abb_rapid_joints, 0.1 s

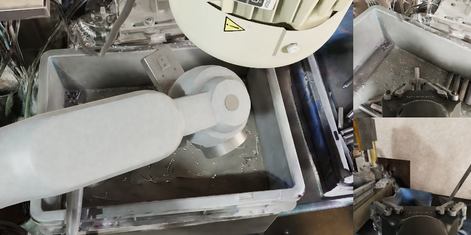R joints -131 51 121 121 65 -34 -55, 304 -452 290, 88 38 -28, 39 -92 0, 102. L joints 140 44 -89 -110 -156 -16 -76, 536 247 42, 46 31 -83, 56 -83 0, 10. Camera 159 194 730, 46 -1 -89, -2 -100 0
T_ROB_R: MoveAbsJ [-131.1,50.5,120.7,120.6,65.1,-34.4,-55.0], vmax, fine, tool0;
T_ROB_R: g_MoveTo 101.8;
T_ROB_L: MoveAbsJ [140.2,44.0,-89.0,-110.2,-155.6,-16.4,-75.6], vmax, fine, tool0;
T_ROB_L: g_MoveTo 10.5;

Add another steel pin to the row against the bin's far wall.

T_ROB_L: MoveAbsJ [139.8,43.2,-88.5,-110.3,-153.3,-8.6,-70.7], vmax, fine, tool0;
T_ROB_L: g_MoveTo 0.0;
